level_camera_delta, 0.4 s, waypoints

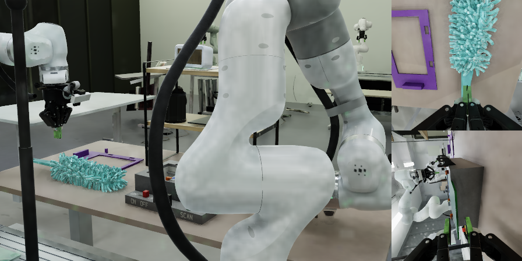R 143 384 1046, -89 14 43, 12 99 -6, 29. L -446 322 1369, 0 100 0, -42 0 -91, 0. Camera 458, 0 22 98, 100 0 0

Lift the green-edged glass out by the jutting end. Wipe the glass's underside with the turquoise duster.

R500500500500500500501 L471535513500512500500
